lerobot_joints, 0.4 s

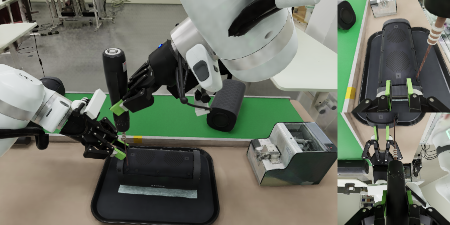R joints 9 -21 36 -128 68 133 99, 327 96 306, 0 76 -65, -100 0 0, 37. L joints -8 -17 -10 -150 -72 124 129, 368 121 115, -6 -77 -63, -100 8 0, 30. Camera -51 -4 576, 79 -1 -62, 0 -100 1
{"right_j1.pos": 8.9, "right_j2.pos": -21.0, "right_j3.pos": 35.7, "right_j4.pos": -128.1, "right_j5.pos": 67.8, "right_j6.pos": 133.5, "right_j7.pos": 98.6, "right_grip.pos": 43, "left_j1.pos": -7.6, "left_j2.pos": -16.8, "left_j3.pos": -9.6, "left_j4.pos": -150.2, "left_j5.pos": -72.1, "left_j6.pos": 124.4, "left_j7.pos": 128.8, "left_grip.pos": 34}

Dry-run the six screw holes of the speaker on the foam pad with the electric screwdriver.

{"right_j1.pos": 9.1, "right_j2.pos": -21.2, "right_j3.pos": 35.6, "right_j4.pos": -127.8, "right_j5.pos": 68.2, "right_j6.pos": 133.4, "right_j7.pos": 98.8, "right_grip.pos": 0, "left_j1.pos": -7.6, "left_j2.pos": -16.3, "left_j3.pos": -9.8, "left_j4.pos": -150.5, "left_j5.pos": -72.0, "left_j6.pos": 125.1, "left_j7.pos": 129.2, "left_grip.pos": 34}
